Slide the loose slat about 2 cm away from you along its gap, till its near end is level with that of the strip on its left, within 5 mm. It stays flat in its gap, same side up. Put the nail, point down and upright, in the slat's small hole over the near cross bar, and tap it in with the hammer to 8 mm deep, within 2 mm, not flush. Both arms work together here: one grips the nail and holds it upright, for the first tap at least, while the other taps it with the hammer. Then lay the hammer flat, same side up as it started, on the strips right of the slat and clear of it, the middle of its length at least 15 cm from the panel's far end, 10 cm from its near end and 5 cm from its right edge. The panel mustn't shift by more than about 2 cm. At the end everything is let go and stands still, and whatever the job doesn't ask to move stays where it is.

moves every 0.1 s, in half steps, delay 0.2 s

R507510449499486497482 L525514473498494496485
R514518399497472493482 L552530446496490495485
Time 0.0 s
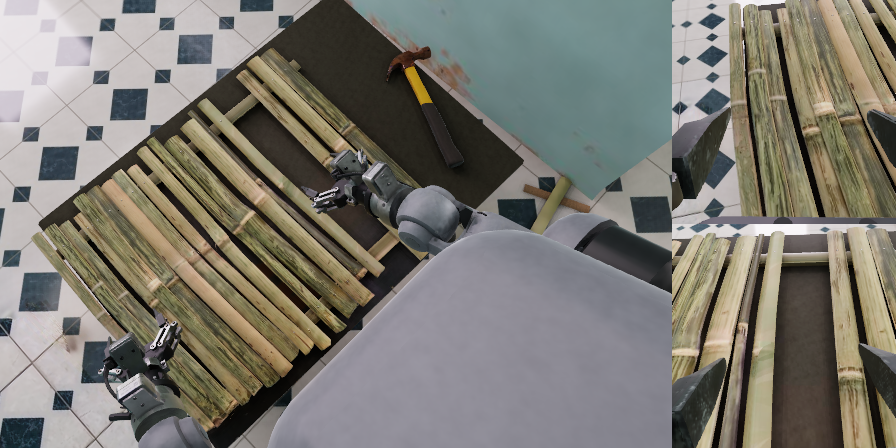C573 R487747350439560551564500577089e611686262 L405742276453558567583503556088e496690151

R522528368497464491470 L568538433494488494473e545450446
R521524370496464492479 L570538434494488491481e531446442
R522526368496464492470 L572536438494490491473
R521524370498464492479e551444531 L571536436496490492481
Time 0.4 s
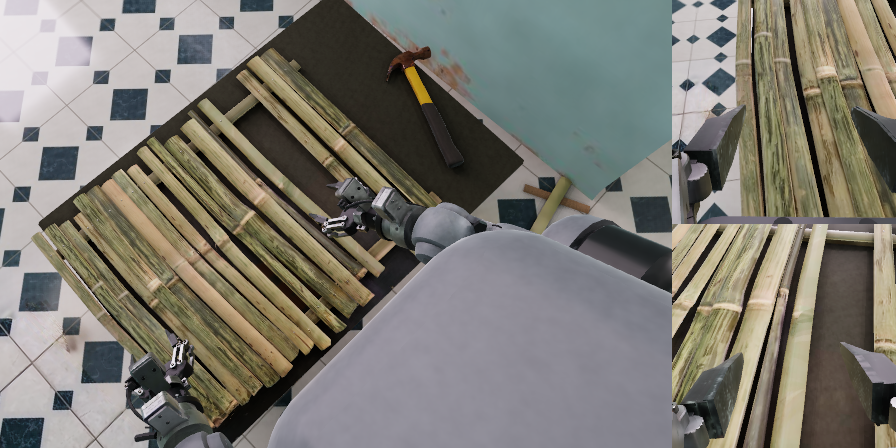C573 R490751329432563536546499589058e620679263 L416749264450562561578502563062e503684145

R522526368497464491470e542450535 L569536435494490494473e532446459
R520526367496462492479 L570538434493488493481e517446456
R520524372494466494473 L572538438494490491473
R521524377496468492482 L570538441496490492481
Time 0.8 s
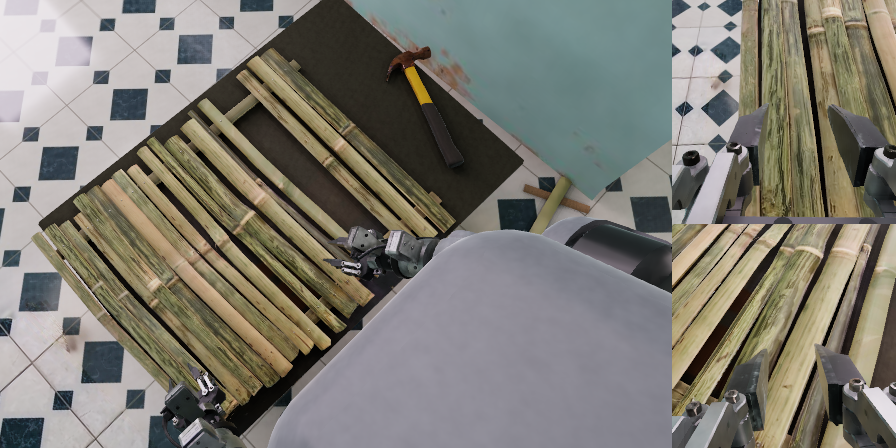C573 R493755304428567517522498598024e629669268 L428756250447566554572501569032e511674137

R517524387497472493484 L561538440494490494483
R515524397498478496494 L559538443494492494492e497462472
R516528407497484498500 L552536450496494495500e480470468
R517532416496488495500 L549536458496498495500
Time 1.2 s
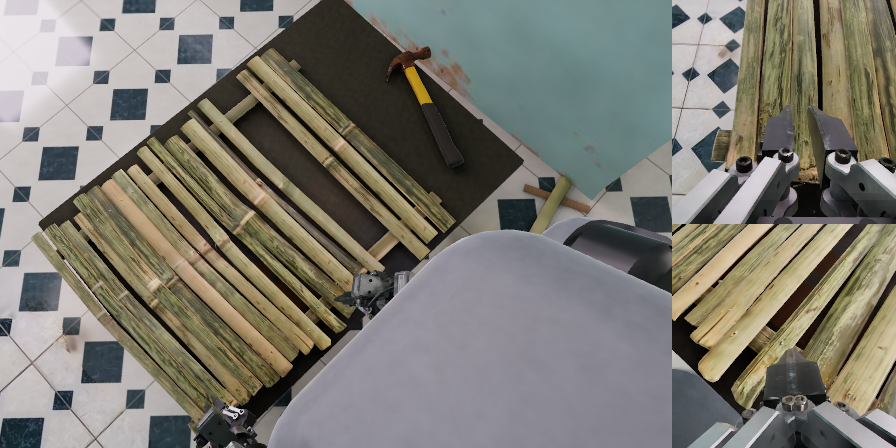C573 R496760282429570503503499600000e631666271 L440762239446570548567500575009e515665133

R515532419498488496500 L548536460496496495500
R512530420497488498500 L545536458498496496500
R511520450497494498500 L529524474e489490488
R505508482 L512512489e482498491
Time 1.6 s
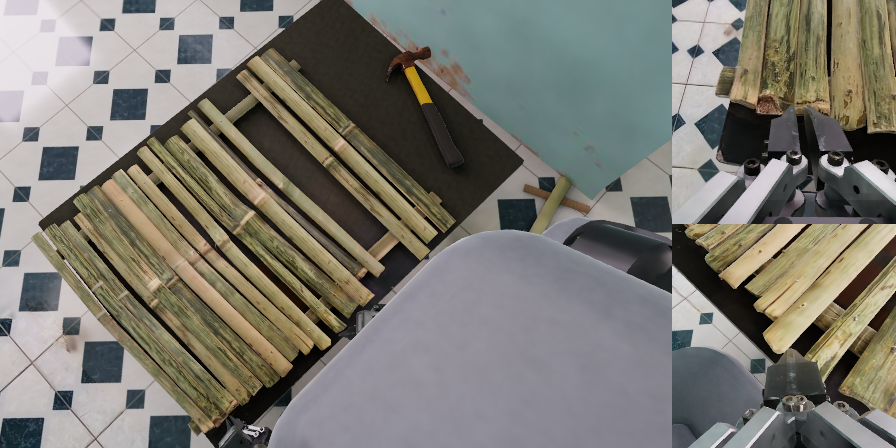C573 R499765266430572496494500600000e631666270 L448769231447571545565500576008e514661129

hold
hold
hold
hold
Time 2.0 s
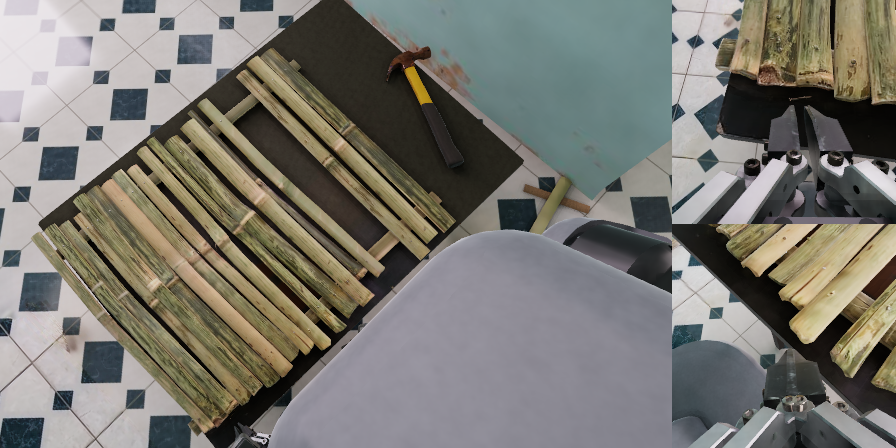C573 R500766264431572495493501600000e630667269 L450770230447572545565500576008e513661129

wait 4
R491514499 L493510507500496500500
R481526500 L486520514500492500500
R476530501 L484526521500490500500
R476528503 L485526519500490500500e479540517
R481522507 L487522516500494500500e465532506
R485518509 L490516515
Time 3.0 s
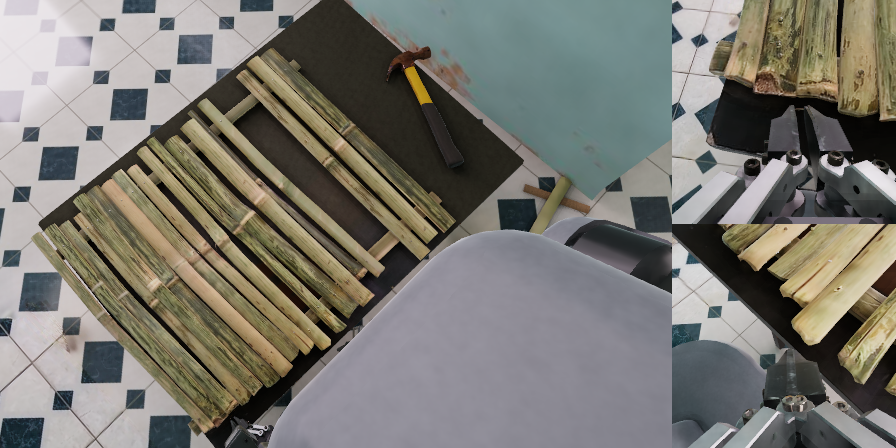C573 R496772263431572495493501600000e628671268 L447775232444572541559500581008e513666132

R486510510 L493514510
R488504511 L494512508
R487500513 L496510507e475512498
R488500514 L499508504e472510496
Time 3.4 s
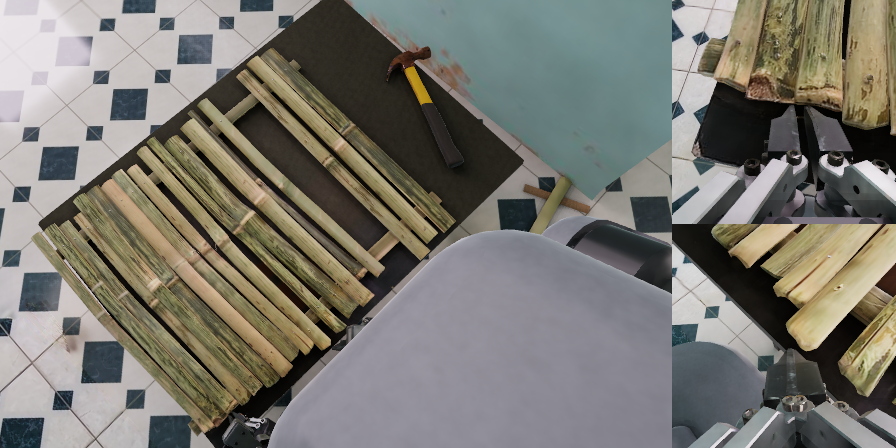C573 R494774265431572495493501600000e625674268 L445778234444572541559500581008e508670133

R488498514 L499508502
R488498514 L502506501
R487498513 L503504499498504499500
R487498516 L505502496498506499500
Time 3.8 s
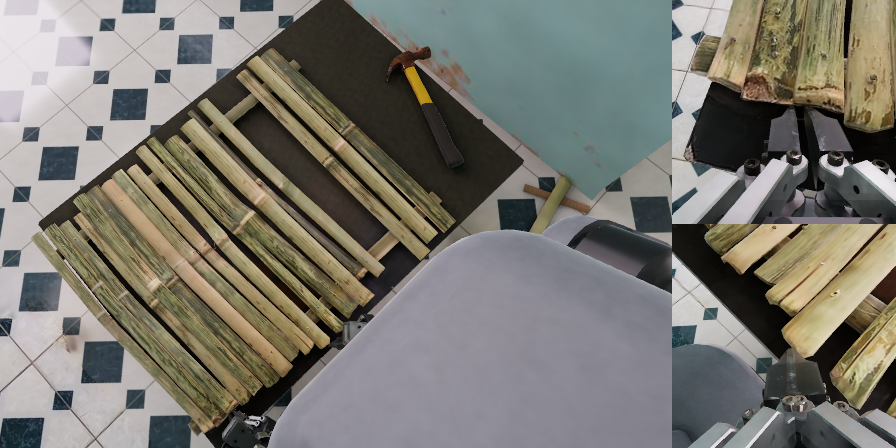C573 R493774266431572494493501600000e624675268 L445779235444572541559500581008e505671132

R487500516 L507500493499512497500e467488478
R487500516 L512502489498518496500e459480471
R491498511 L514500486497520498500
R494498508 L517502485497518498500
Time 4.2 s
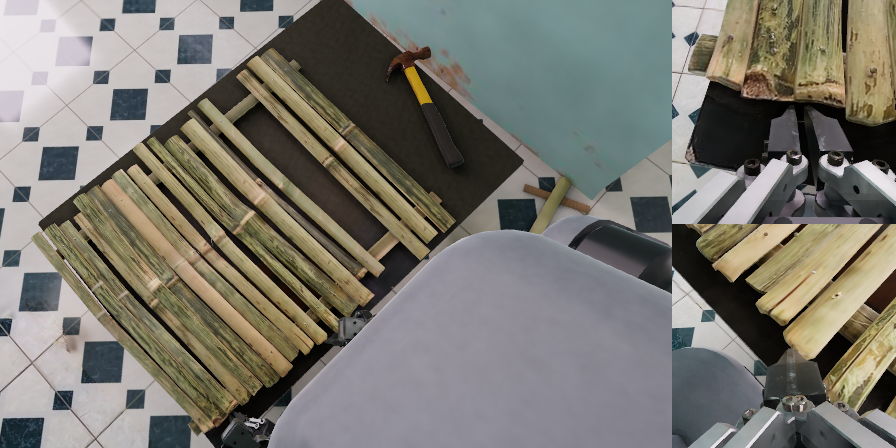C573 R491775268431572494493501600000e623676269 L445779234448573545565500576008e501670130

R496498507 L514502486497518498500
R497498505 L513500484497518498500
R497498505 L508500488497510498500
R497498505 L503502492
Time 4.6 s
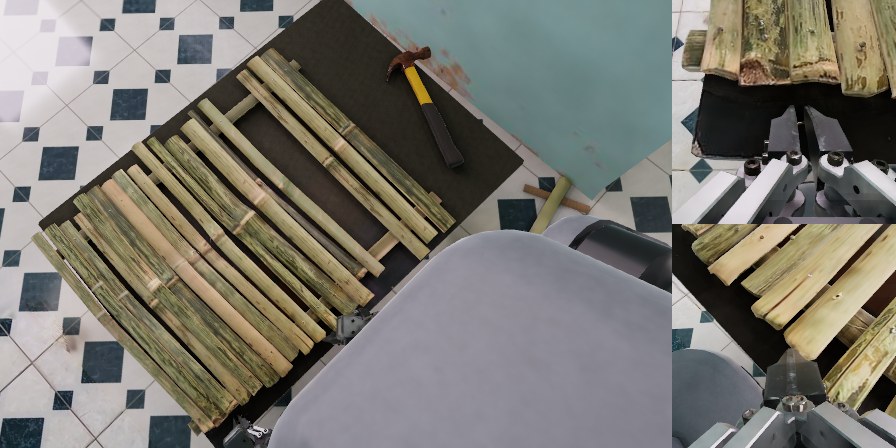C573 R490774269431572494493501600000e623676269 L448779232455574550575500566008e495666126

R497498505
R497498505
hold
hold
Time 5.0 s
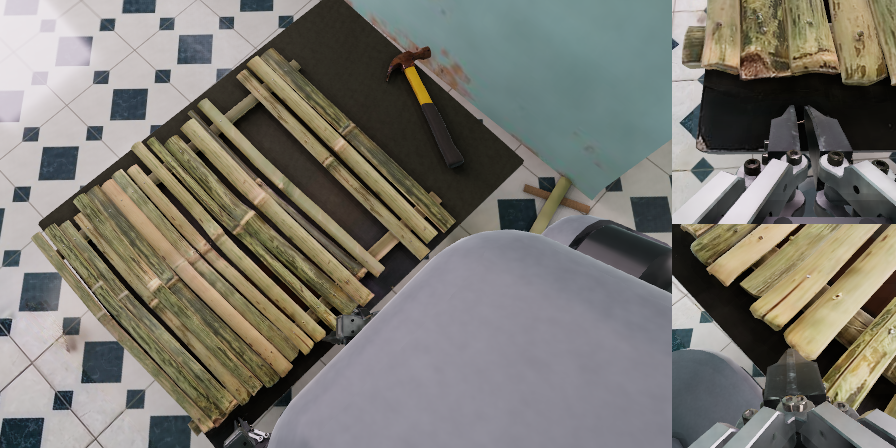C573 R490774269431572495493501600000e623677269 L448779231456574550575500566008e493665125

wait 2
R506494494 L501490498
R512488489 L500480500499496497500
R522468503 L499476504492484490500
R526450519 L496476509487474484500
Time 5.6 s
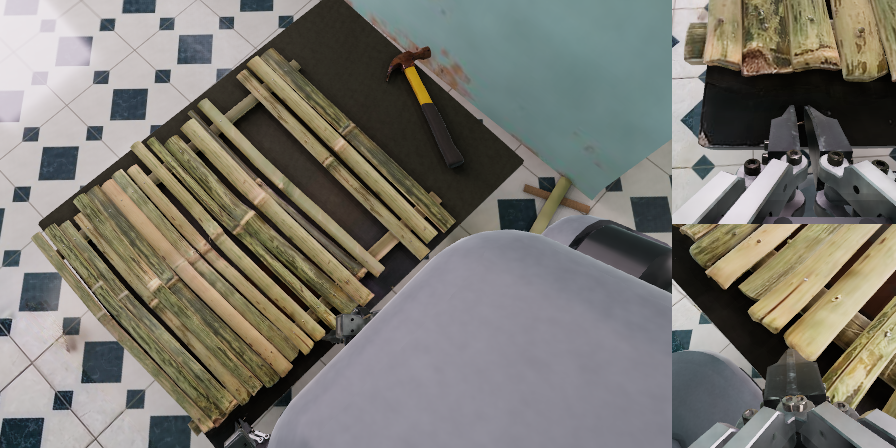C573 R490773269431572495493501600000e624675270 L449778230457576549575500566008e495665125

R530438549502504501514 L498472521487468480500
R535436566500508500506 L492474519485464478500
R544456596501518498512 L491476518488462478500
R546474619501528498507 L488478518492460480500
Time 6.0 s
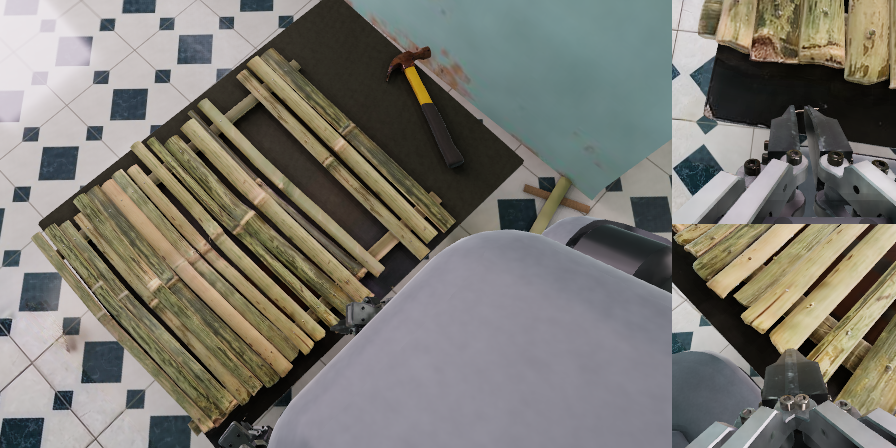C573 R496762277430572496497502600007e630668272 L451776229462588528558500581008e504670131

R551488630501534496518 L487484513496456481500e530550563
R552488632502536497513 L490490512499454480500e516546559
R551488634502536497520 L485490509496458481500
R552488632499536497514 L489492509497456479500
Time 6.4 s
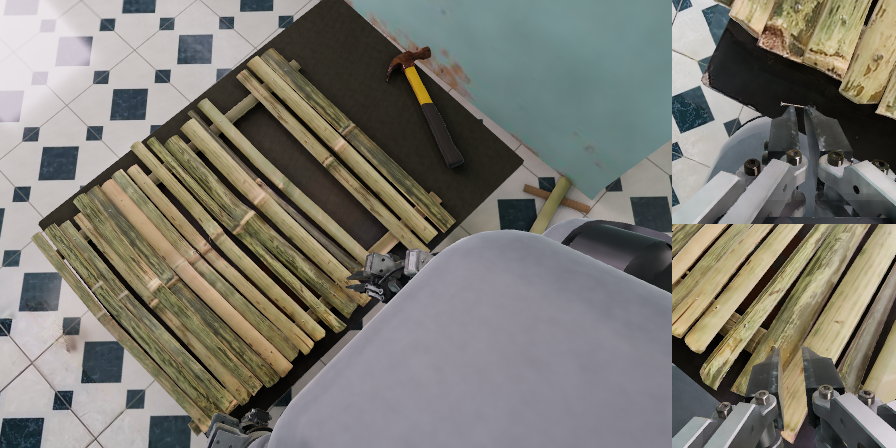C573 R505758302432573512519502598022e634661272 L451775230471595512530497595008e514679145

R554490636501536498520 L486492507499454480500e519542577
R556492637502536497514 L488494504497456479500e482542553
R555496635501536496517 L486494503498456482500
R550494638501538498511 L488496507499456483500
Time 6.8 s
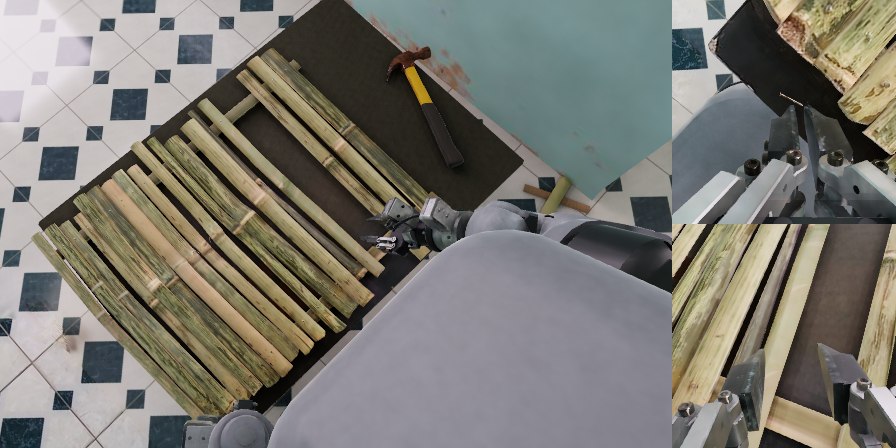C573 R515756328439574527543502590044e634661269 L452774230487599502499498600008e518687159

R552500640501538498507 L492500504504454483500e469524518
R553506638501538498500e477536521 L489502502507454486500e473514504
R552508640501540498500e474538533 L488502497509454487500
R551510637501538496500 L489502498509452487500
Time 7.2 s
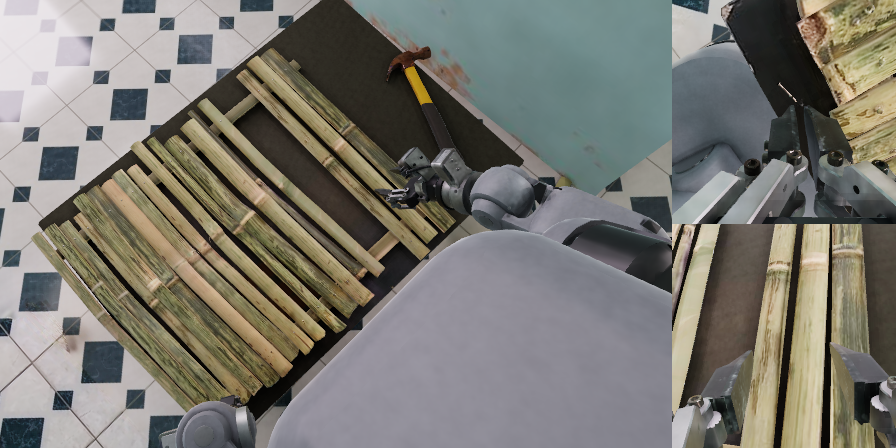C573 R525756354449575542566503575055e630668269 L452774231500600503466497594008e514692165

R548508637499538497500 L494502498509452487500e492502494
R548506637501540498500 L494502498509454487500e489500488
R550506638501540498500e463532564 L493504496509454487500
R548508635500538500500e464522579 L493506496510452485500
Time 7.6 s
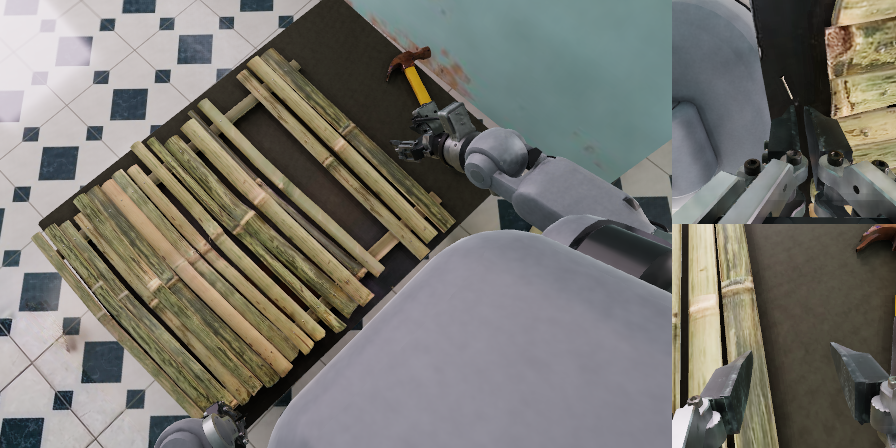C573 R536758381464576554584501555055e623676276 L451774232508599512436496577008e514692165

R547510622502524497500 L496508495509458487500e498494484
R541516601501516498500 L494510494507464490500e494494477
R541522582499510497500e496482572 L497516493502480494500
R540524574e506466574 L499520494499492497500
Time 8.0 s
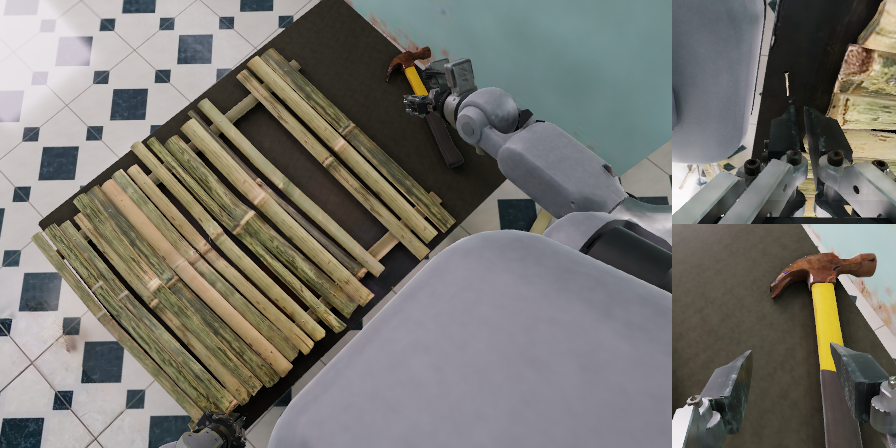C573 R544760404475576560593501537055e617680288 L451775232513597522416499554008e514692164

R530514546 L497512498e479498477
R516508515 L496504499e480498475
R501504498
R503504499
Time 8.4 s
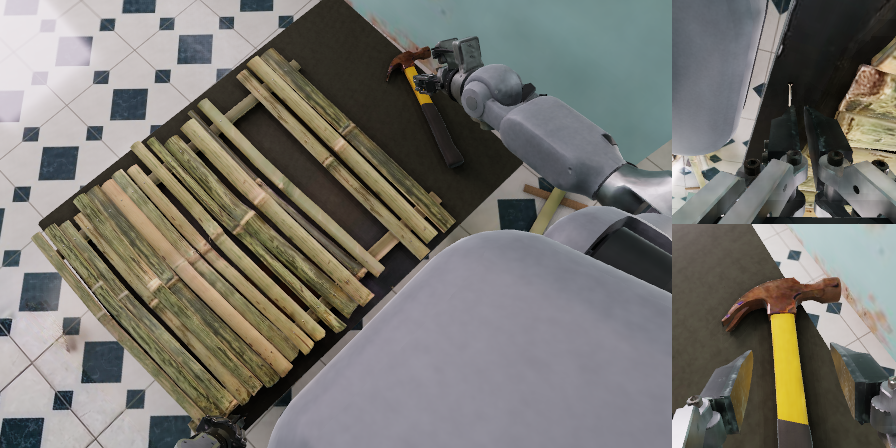C573 R549762414477576560594500535055e616677297 L450778231513597523414500551008e512691161

R503504499
R503502499
hold
hold
R498522506 L503502499
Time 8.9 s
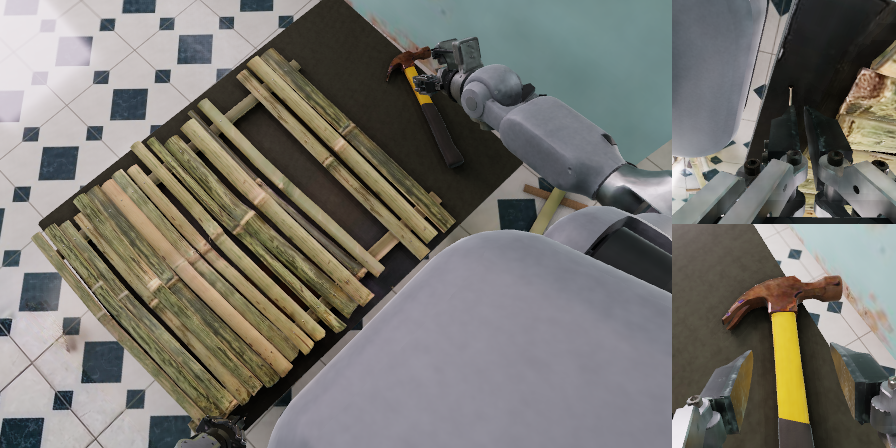C573 R549763413477577560594500535055e615678297 L451778231513596523414500551008e511691159

R494542513 L506504494500496500500
R493552514500504500500 L507506493e480486461
R490552515e475508527 L506506494e466486449
R491544513e482500531 L504508493
R498534513 L507508500
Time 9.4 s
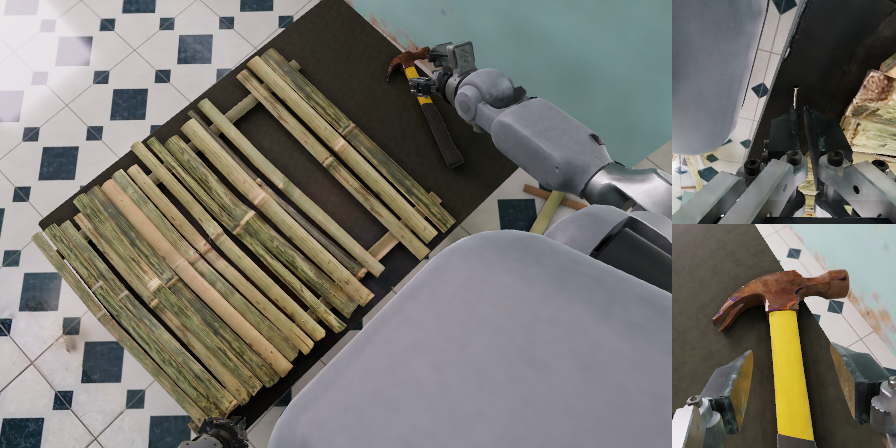C573 R546771416477576561594501534055e612680300 L451779230512597523413499550008e509689156

R498526513 L503508499e466492468
R498524513 L500506500e454488457
R498520506 L501506496
R502518501 L502508497
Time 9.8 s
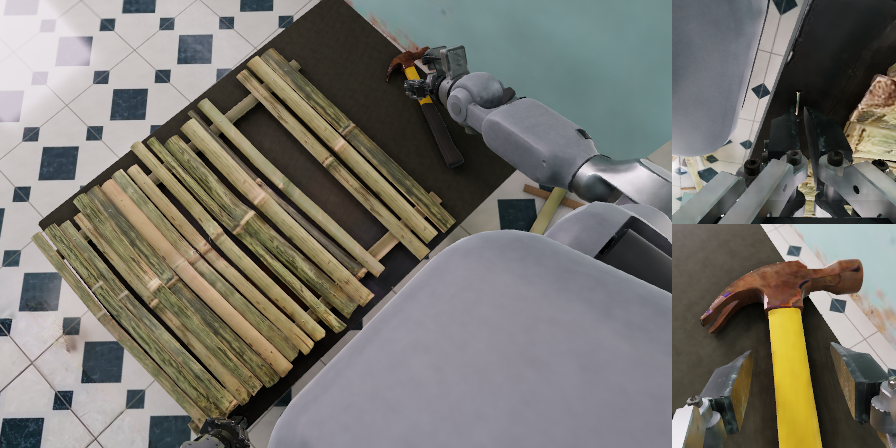C573 R546776419478576561594501534055e609680303 L452780231513596523413499550008e504688150

R501510498e501494510 L502508497e475492479
R501506498e503492509 L502508497e475492479
L503508492
L502508494
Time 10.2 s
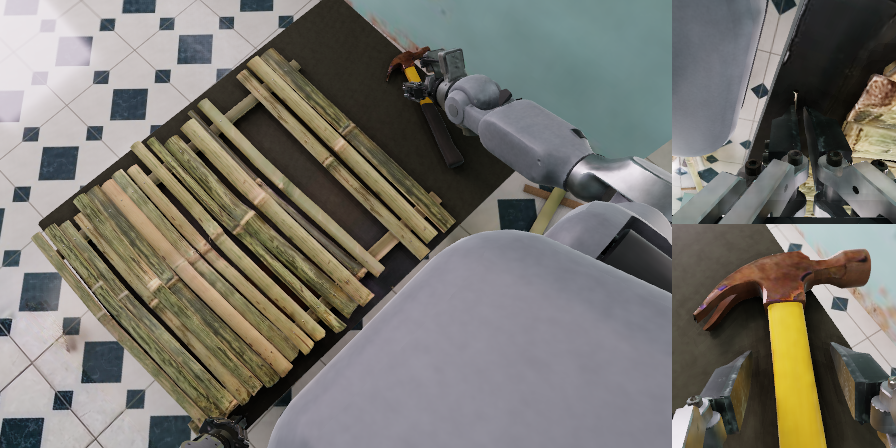C573 R546778419478576561594501534055e608681305 L451780231513596524413499550008e500687147

L502508494
R503500502 L502508494
L502508494
L502508494
L502508494
L502508494
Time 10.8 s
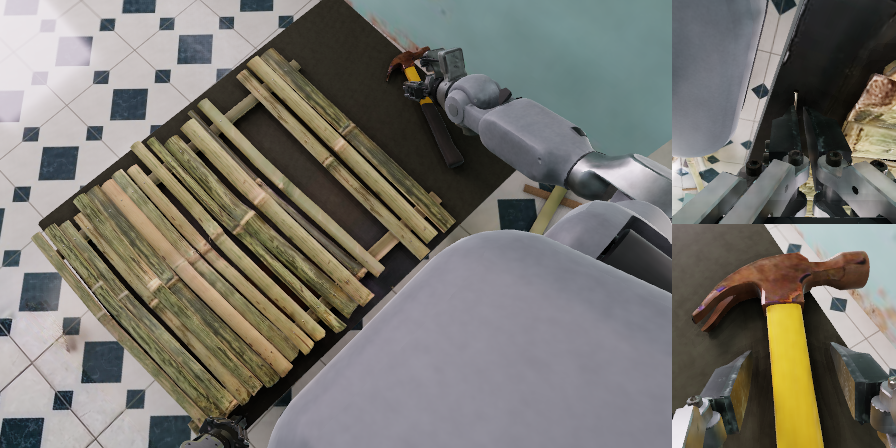C573 R546778419478576561594500534055e608680305 L452780231513596524413499550007e497686145

L502508494
L502508494
L502508494
L502502494
L502496497
L501496496e467488474
L501496496e459484468
L499498497
L503498502
hold
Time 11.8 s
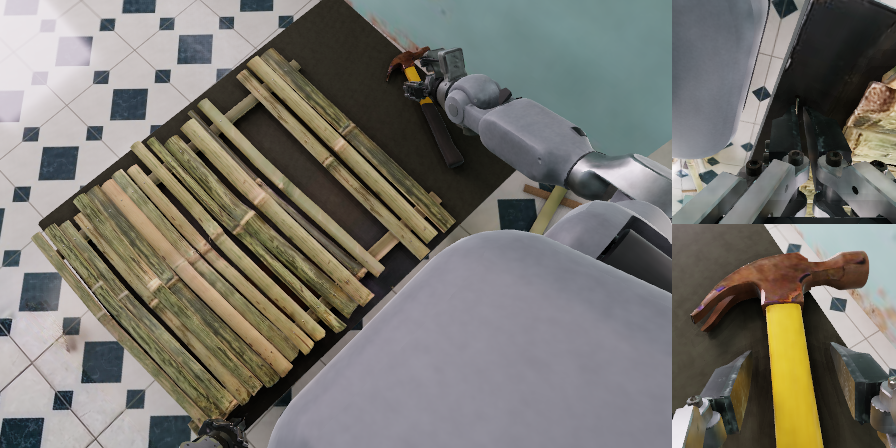C573 R546778419478576561594500534055e608680305 L452779230513597523413500550007e494685142

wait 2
L501500503
L501502503
L501504503
L500506500e481494490
L500506500e477492487
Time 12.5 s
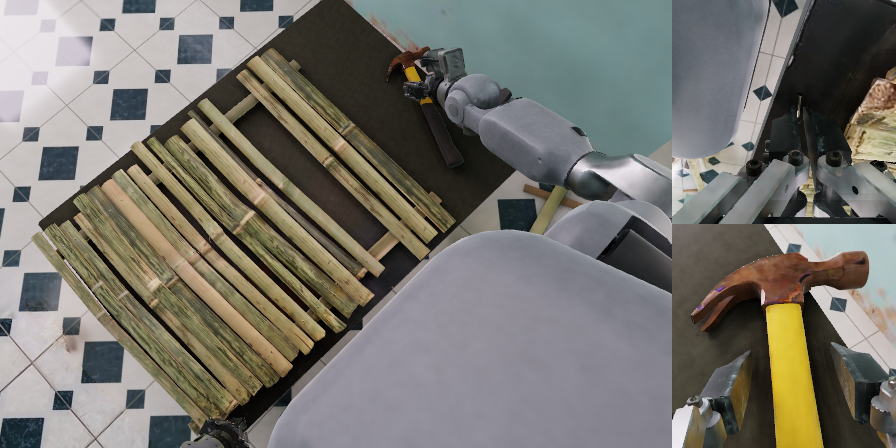C573 R546778419478576561594500534055e608680305 L452780230513597523413500550007e493684142

L501506496
L499506497
L499506497
L499506497
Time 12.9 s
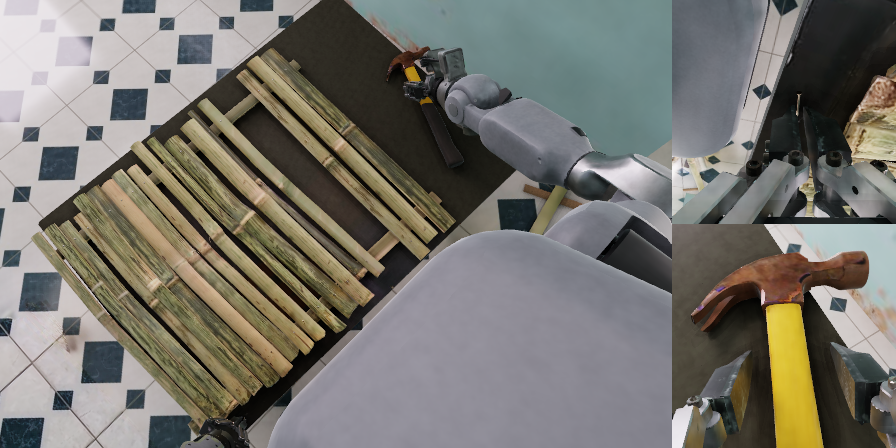C573 R546778419478576561594500534055e608680305 L452780231513596523413500550007e490684140

L501506496
L501506496
L501506496
L501506496
L501506496
L501506496
L501506496
L501506496
L501506496
L501506496
R500500500500500500487 L499504494
R500500500498500499487 L498504492
R500500500498500499480 L498504492
R500500500500500500487 L498504492
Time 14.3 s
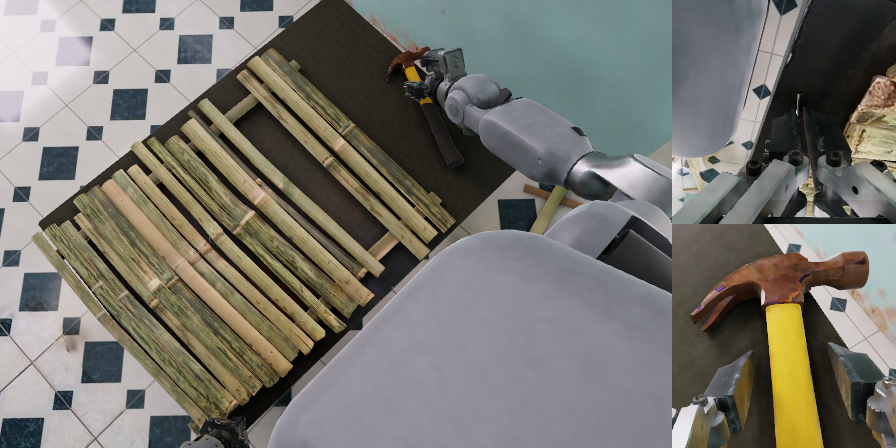C573 R546778419478577560594500534045e608680305 L452780231513596524413499550007e490684140

R500502500500500500492 L498504492
L498504492
L499504494
L499504494
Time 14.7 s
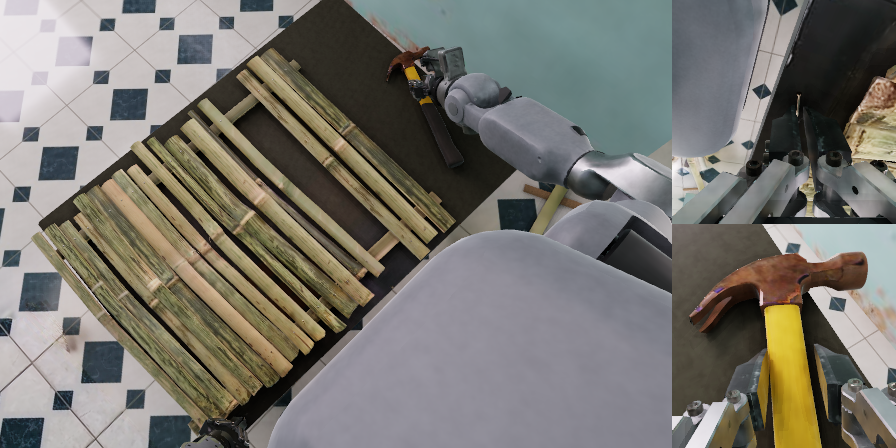C573 R546778419478577560594500534033e608680305 L452780231513596524413499550007e490684140

L499504494
R498500499500500500468 L499504494499500502493
R498500499500500500468 L499504494499500502493
R499500497500500500476 L499502497
R499500497500500500476
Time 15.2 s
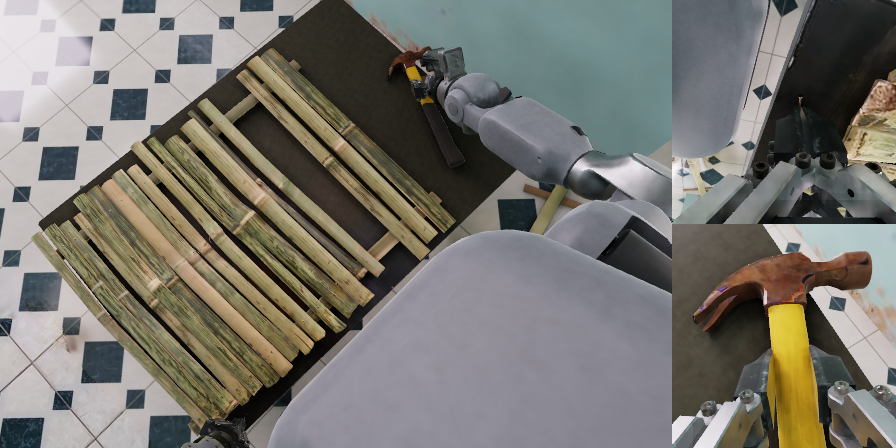C573 R546778419478577560594500534025e608680305 L452780230513596523413499550000e490683140

R498500499500500500476
hold
R499496497 L500498500
R499492497 L500494500
R498478499 L499486502e481494490
R499464502 L499478504e477492487
R494440506e528470509 L501466510
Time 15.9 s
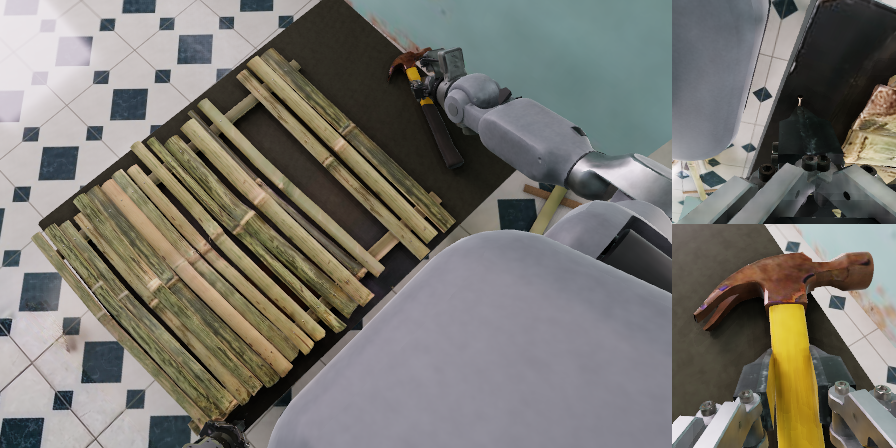C573 R546778418479578559594500534025e609679305 L451780229512597522413500550000e490683139

R490422508e536462511 L505458511
R484416502 L499456512
R480422494 L494458513e473490487
R484448499 L497472512e475492491
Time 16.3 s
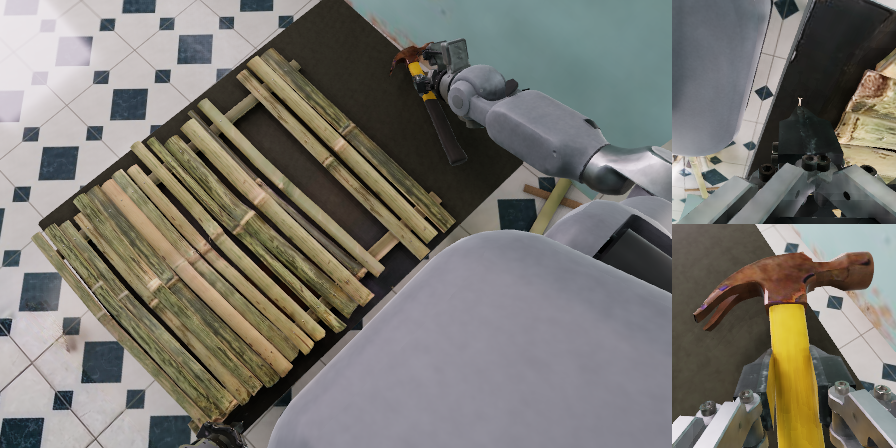C573 R546768417479578559594500533025e613675306 L451773229513597522413500550000e487681137

R489470505e510484507 L501486510
R498486506e506488509 L505494511
R497488508 L503494509
R494488508 L502494508
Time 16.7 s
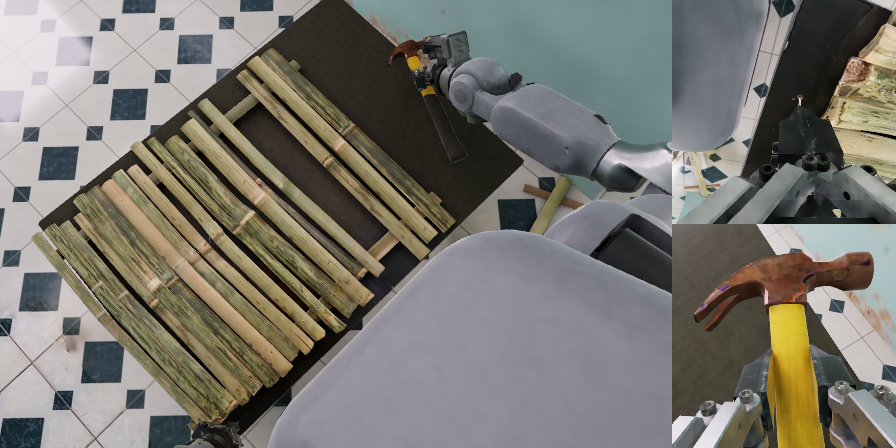C573 R545763416479578559594500533025e616672306 L451770230512597522413500550000e484680135

R494486508 L502494508
R494486508 L502494508
R494486508 L502494508
R494486508 L502496508
R494486508 L503496507
R497488508 L502498504
R498492506 L502498504
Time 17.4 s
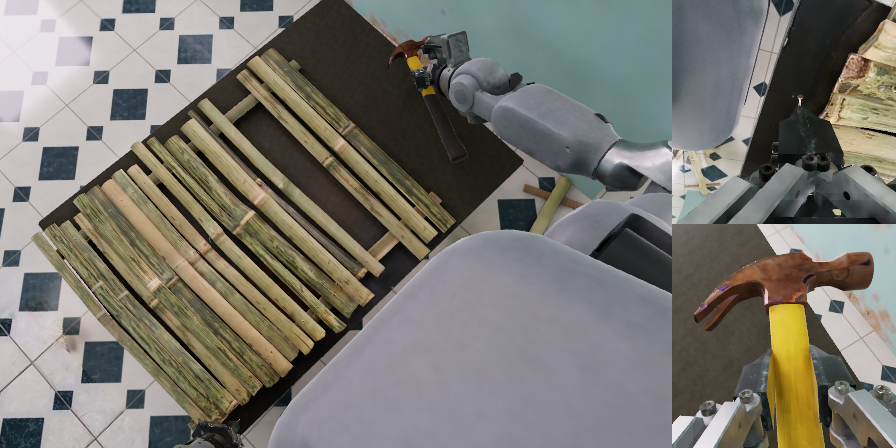C573 R544762416478577560594500534025e616672306 L451770230512597523413499550000e484680135

R498496503
hold
hold
hold
